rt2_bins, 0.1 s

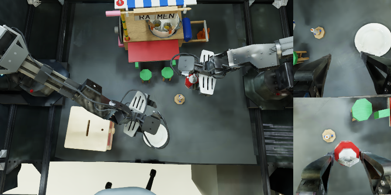R -9 -137 116, 3 32 -95, 100 -8 0, 47. L -139 17 93, 4 -59 -81, -91 32 -28, 59. Camera -239 26 818, 22 1 -97, 2 -100 -1

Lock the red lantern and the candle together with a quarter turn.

0 118 134 129 127 128 133 97 129 126 128 123 129 135 0
